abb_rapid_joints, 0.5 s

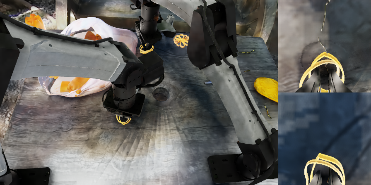R joints 27 155 145 -80 0 102, 455 -81 13, -1 0 -100, -97 -26 1, 12. L joints -59 113 73 -51 0 -40, 179 12 13, 0 1 -100, -33 -94 -1, 13. Camera -76 8 566, 51 -7 -86, -8 -100 4
T_ROB_R: MoveAbsJ [26.7,154.7,144.7,-80.5,0.0,101.9], vmax, fine, tool0;
T_ROB_R: g_MoveTo 11.7;
T_ROB_L: MoveAbsJ [-59.3,113.4,73.1,-50.6,-0.4,-40.0], vmax, fine, tool0;
T_ROB_L: g_MoveTo 13.0;

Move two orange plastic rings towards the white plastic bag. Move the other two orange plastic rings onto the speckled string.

T_ROB_R: MoveAbsJ [26.7,154.4,143.9,-79.9,0.0,101.8], vmax, fine, tool0;
T_ROB_R: g_MoveTo 0.0;
T_ROB_L: MoveAbsJ [-59.1,113.7,73.1,-50.6,0.0,-39.9], vmax, fine, tool0;
T_ROB_L: g_MoveTo 0.0;
